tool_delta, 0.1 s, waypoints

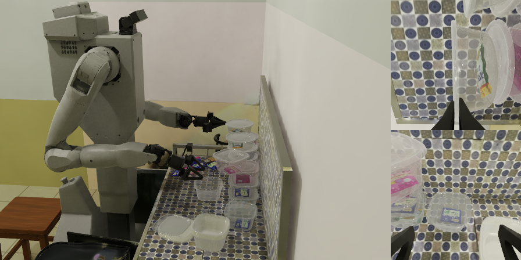R 25 742 1502, 93 37 -10, -11 -2 -99, 89. L 153 680 1973, 99 2 -15, -2 100 0, 5. Camera 996, 0 34 94, 100 0 0

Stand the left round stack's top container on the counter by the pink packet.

R502501499 L500497498502500500495
